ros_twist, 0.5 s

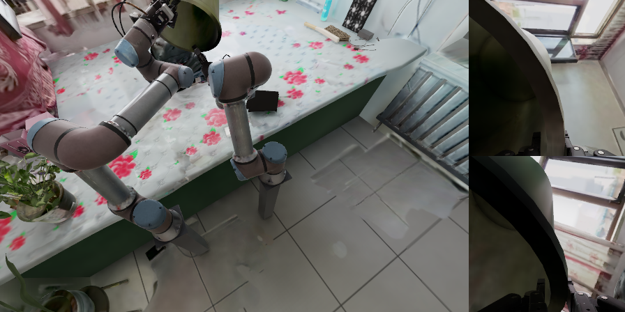R 613 -201 463, 91 9 40, 41 -30 -86, 26. L 513 -151 730, 53 -82 22, -19 14 97, 26. Camera -400 35 1016, 51 -18 -84, -45 -89 -8

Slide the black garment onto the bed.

right_twist: {linear: {x: -0.199, y: 0.179, z: -0.089}, angular: {x: 0.44, y: 0.66, z: 0.14}}
right_gripper: {position: 0.000}
left_twist: {linear: {x: -0.005, y: 0.051, z: -0.087}, angular: {x: 0.44, y: 0.66, z: 0.13}}
left_gripper: {position: 0.000}
